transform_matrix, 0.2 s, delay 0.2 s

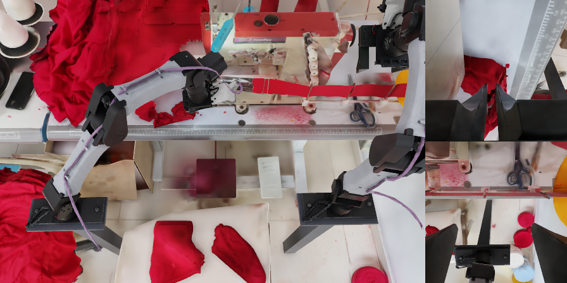R 280 -452 299, 47 -2 -88, -1 -100 2, 87. L 315 32 48, 10 -12 -99, -99 -7 -9, 9. Camera -265 -28 1018, 43 0 -90, -2 -100 -1
right matrix: 0.885 -0.011 0.466 0.280 -0.002 -1.000 -0.021 -0.452 0.467 0.018 -0.884 0.299; gripper: 0.087
left matrix: 0.061 -0.993 0.097 0.315 -0.990 -0.073 -0.124 0.032 0.130 -0.088 -0.988 0.048; gripper: 0.009

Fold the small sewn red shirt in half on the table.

right matrix: 0.884 -0.011 0.467 0.280 -0.001 -1.000 -0.021 -0.452 0.467 0.018 -0.884 0.299
left matrix: 0.046 -0.995 0.092 0.318 -0.990 -0.058 -0.130 0.021 0.135 -0.085 -0.987 0.055; gripper: 0.000
